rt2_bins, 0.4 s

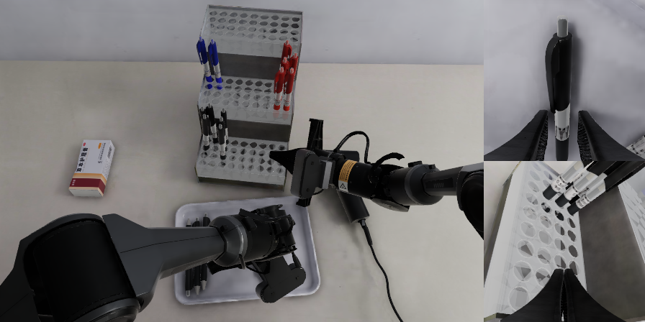R 423 -36 75, 45 80 -38, 74 -11 66, 0. L 250 20 21, 21 16 -96, -56 83 1, 23. Camera 12 5 718, 52 4 -85, 4 -100 -2

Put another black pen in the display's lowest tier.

0 128 128 128 128 128 128 255 128 128 128 128 128 128 198
